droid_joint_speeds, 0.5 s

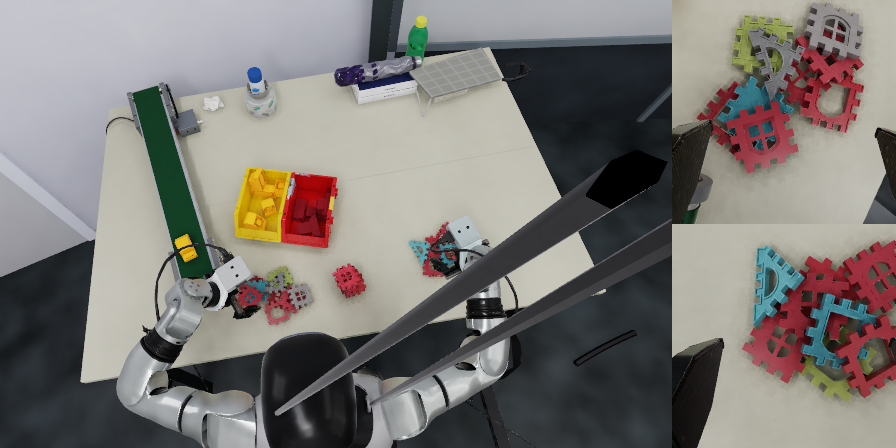R joints -32 -69 -1 14 22 62 58, 319 -311 89, 55 25 -80, 38 -93 -3, 82. L joints -46 69 -17 -28 -34 73 -56, 264 134 106, 26 -51 -82, -88 -48 2, 82. Camera -29 -40 1004, 44 -3 -90, -9 -100 -1

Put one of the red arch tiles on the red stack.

[0.01, 0.00, -0.01, -0.01, -0.01, 0.00, 0.00, 0.00, 0.00, 0.00, 0.00, 0.00, 0.01, 0.00, -0.01, 0.00]
